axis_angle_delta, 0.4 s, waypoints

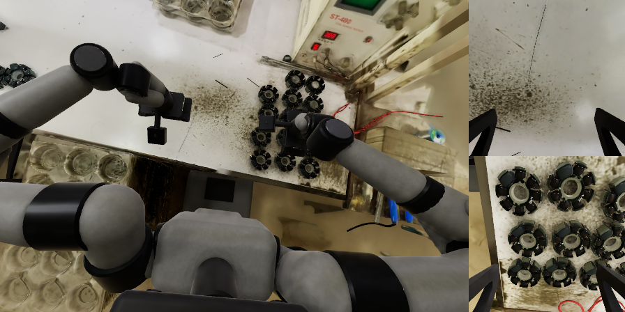R 338 -180 182, -3 0 -100, 100 -1 -3, 89. L 360 186 184, 3 1 -100, -2 100 1, 89. Base. Camera 172 13 742, 15 -6 -99, 12 -99 8

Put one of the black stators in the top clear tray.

right position: 0.0 0.0 0.0; rotation: 0.02 0.89 -0.45 0.1
base: 1.8 -0.1 -0.3
